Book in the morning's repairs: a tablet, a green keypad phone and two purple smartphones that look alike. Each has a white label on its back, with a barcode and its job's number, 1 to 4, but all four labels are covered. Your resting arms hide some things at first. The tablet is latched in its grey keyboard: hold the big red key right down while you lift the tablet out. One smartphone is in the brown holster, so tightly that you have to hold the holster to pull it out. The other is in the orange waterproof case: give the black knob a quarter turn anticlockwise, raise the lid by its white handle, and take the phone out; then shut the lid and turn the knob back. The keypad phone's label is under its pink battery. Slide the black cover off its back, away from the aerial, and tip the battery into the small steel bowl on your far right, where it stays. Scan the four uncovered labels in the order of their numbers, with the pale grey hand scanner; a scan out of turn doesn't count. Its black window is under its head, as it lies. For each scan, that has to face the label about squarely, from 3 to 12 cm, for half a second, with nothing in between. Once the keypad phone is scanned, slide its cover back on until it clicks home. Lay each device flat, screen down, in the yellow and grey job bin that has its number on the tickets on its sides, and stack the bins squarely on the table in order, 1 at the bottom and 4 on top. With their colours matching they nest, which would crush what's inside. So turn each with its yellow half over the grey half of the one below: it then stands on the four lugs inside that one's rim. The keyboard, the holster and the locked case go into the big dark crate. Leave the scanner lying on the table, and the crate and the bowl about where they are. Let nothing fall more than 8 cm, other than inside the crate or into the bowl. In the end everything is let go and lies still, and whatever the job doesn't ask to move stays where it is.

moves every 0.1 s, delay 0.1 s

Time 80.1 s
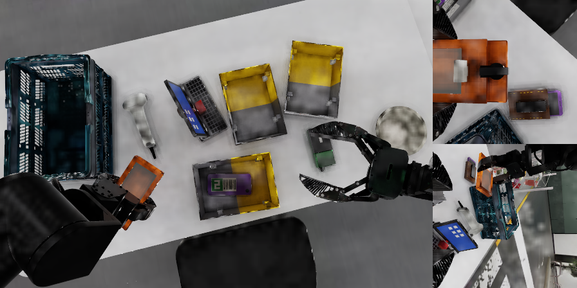C583 R536641263410534527529500596076e645603178 L450676244498599512416492554077e413571188

L494439511508497501490
L493442512508497501490
L487451516508496500490
L481458519508496500490
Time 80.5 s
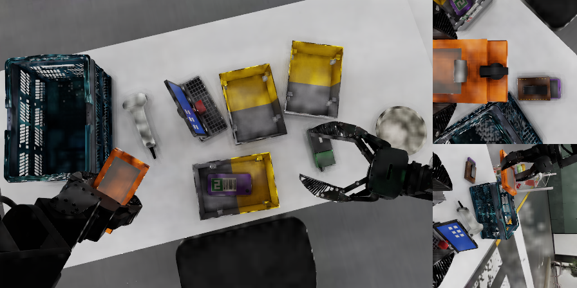C583 R536641263410534527529500596076e645603178 L447654247496598521414487548077e408562182

L475472520506497501490
L473483522505497500490
L472490522505497500490
L471493522505497500490
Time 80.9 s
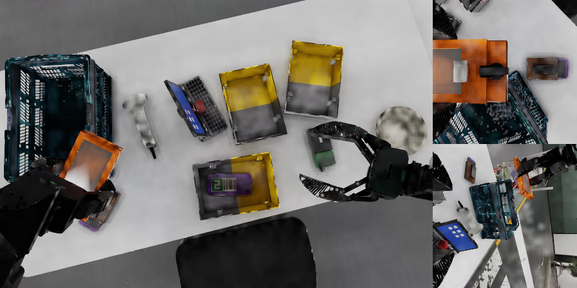C583 R536641263410534527529500596076e645603178 L437645255494596528412482544077e406559178

L471495522505497500490
L470497522505497500490
L481498515503498500490
L481499514502498500490
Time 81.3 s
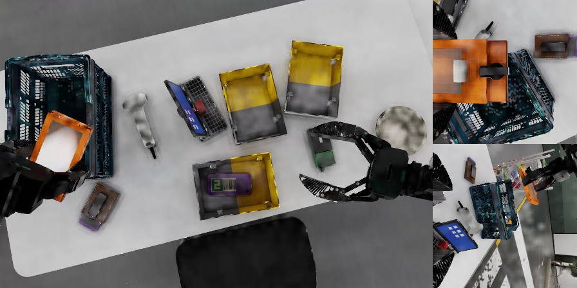C583 R536641263410534527529500596076e645603178 L425643263492594534411479539077e405558176

L475499519503498499490
L470498522504497500490
L480498515503498500490
L482504515504498500490
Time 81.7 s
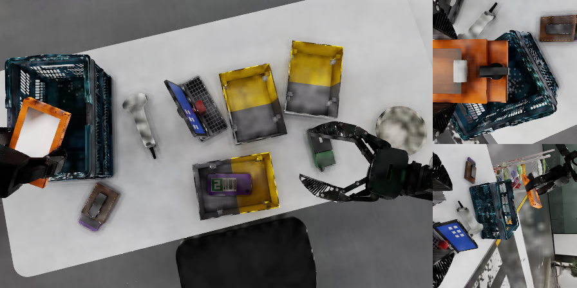C583 R536641263410534527529500596076e645603178 L415644269491593537409477536077e405559176

L478510519505498500490
L475514517504497500490
L482519512503497500490
L487523510504498500490
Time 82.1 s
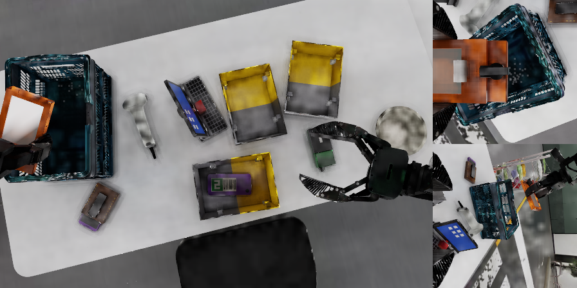C583 R536641263410534527529500596076e645603178 L406647276490590542408475531077e406561177

L490530507504498500490
L491534505504497500490
L493537504504497500490
L495538504503498500490
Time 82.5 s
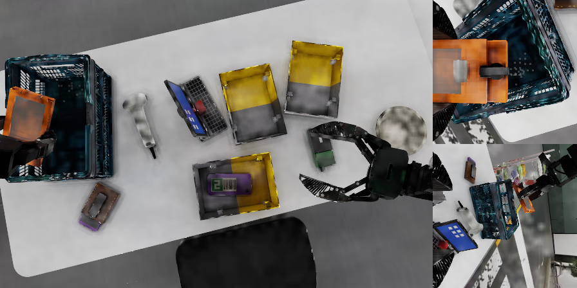C583 R536641263410534527529500596076e645603178 L401659279488587547407473526077e406566177

L498526502502498500490
L497526502502498501490
L497530505504498500490
L498526502
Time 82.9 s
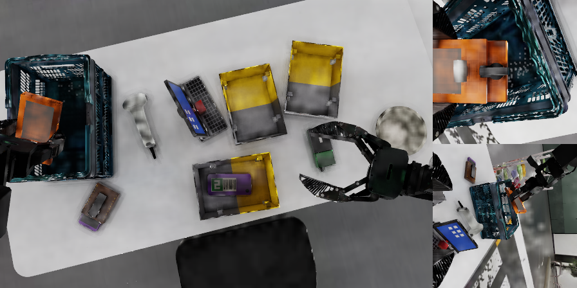C583 R536641263410534527529500596076e645603178 L399671280486585551407471523077e407572178

L497526500502498500490
L497524506504498501490
L498526502
L499515501
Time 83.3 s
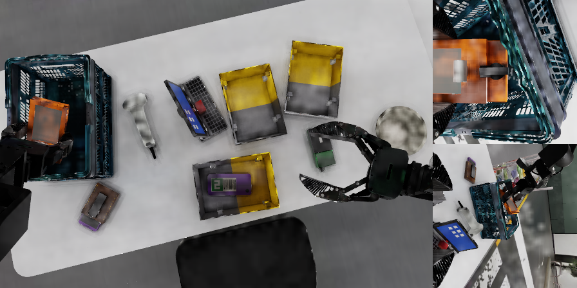C583 R536641263410534527529500596076e645603178 L398682281484583553407470519077e409578179

L499511502502499500490
L500510504
L500512502
L500509504501499500490
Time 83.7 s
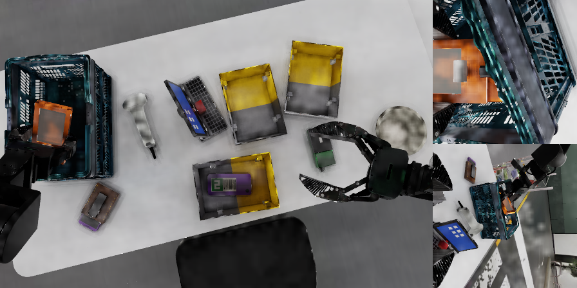C583 R536641263410534527529500596076e645603178 L397687281483582554407469518077e411581180

L500508503
L500507502502500499490
L500506503
L500507502501499500490
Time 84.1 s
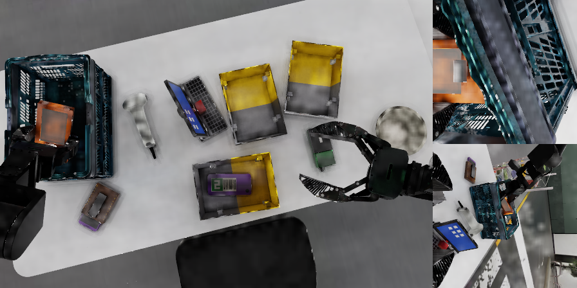C583 R536641263410534527529500596076e645603178 L397690281483582555406469517077e412584181

L501506503
L502502503501500500518
L501499503501500500518
L500499502501500500516
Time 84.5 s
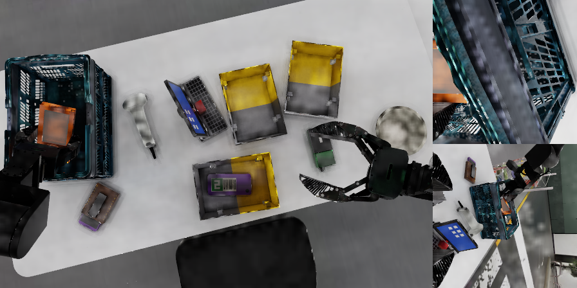C583 R536641263410534527529500596076e645603178 L396693281483581556406469516082e413585181

L500499502501500500508
hold
hold
hold
